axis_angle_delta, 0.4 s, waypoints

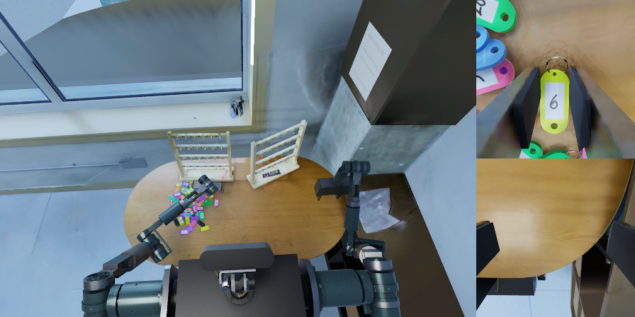R 426 -426 207, 2 -1 -100, 2 -100 1, 80. L 579 136 14, 24 -4 -97, -16 -99 0, 20. Camera -95 -11 1415, 53 -1 -85, -5 -100 -2

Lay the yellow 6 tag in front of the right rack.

right position: 0.0 0.0 0.0; gripper: 8.0
left position: -0.1 -1.5 2.8; rotation: -0.28 -0.53 -0.80 5.0; gripper: 1.4
